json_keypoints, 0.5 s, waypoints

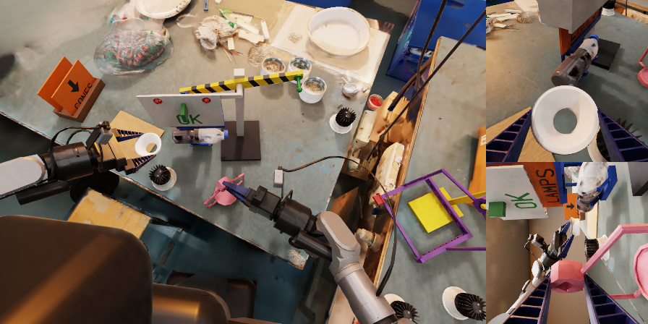R 309 -102 119, 42 91 0, -2 1 -100, 40. L 410 156 105, 56 -70 -44, -78 -62 1, 81. Camera 146 -165 762, 35 4 -94, 11 -99 0
{"right": {"points": [258.6, -210.8, 118.9, 309.1, -102.1, 149.1, 308.1, -101.3, 89.6]}, "left": {"points": [343.0, 240.5, 157.7, 370.5, 124.4, 105.4, 449.7, 187.8, 104.7]}}

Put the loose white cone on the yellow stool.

{"right": {"points": [257.8, -210.9, 115.2, 307.9, -101.9, 155.4, 307.3, -101.5, 75.5]}, "left": {"points": [240.9, 319.7, 114.4, 320.8, 234.5, 61.7, 357.3, 316.7, 60.9]}}
